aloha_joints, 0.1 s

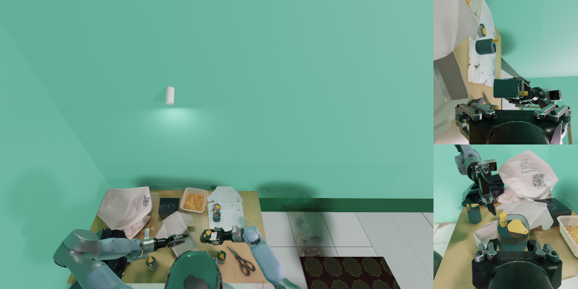R joints -50 56 2 91 12 -7 -56, 402 -3 154, 13 89 -44, 99 -16 -2, 56. L joints 153 36 -59 -92 -140 7 52, 377 109 191, 26 -93 -25, -2 -27 96, 104. Camera -43 -38 1427, 70 -2 -72, -1 -100 2
[2.675, 0.620, -1.038, -1.609, -2.437, 0.117, 0.916, 1.00, -0.873, 0.977, 0.040, 1.596, 0.217, -0.131, -0.983, 0.54]

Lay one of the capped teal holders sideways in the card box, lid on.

[2.670, 0.651, -1.007, -1.597, -2.466, 0.107, 0.942, 1.00, -0.838, 0.994, 0.015, 1.583, 0.206, -0.127, -1.005, 0.15]
